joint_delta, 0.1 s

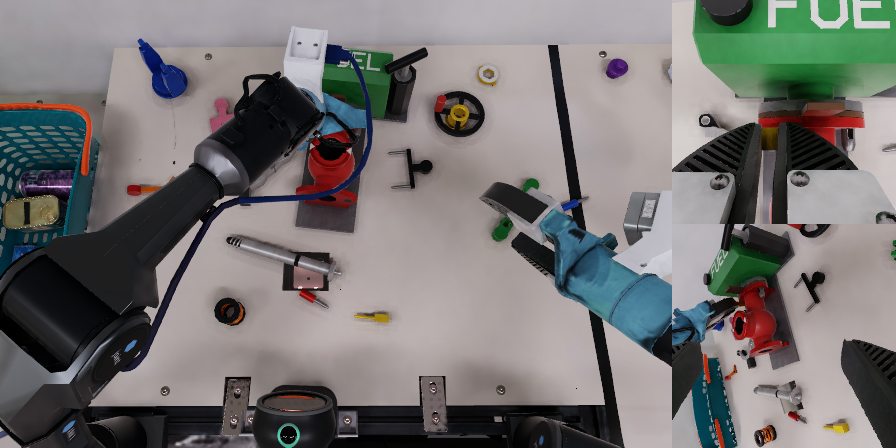R joints -22 51 -33 56 54 -7, 260 -209 196, 68 45 -58, -30 -56 -77, 93. L joints -37 120 -98 19 46 -38, 462 22 89, 52 -8 -85, -14 -99 1, 11. Camera 106 -15 709, 28 1 -96, 0 -100 -1

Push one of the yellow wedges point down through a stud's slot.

R500500500500500500501 L500494497496508505489
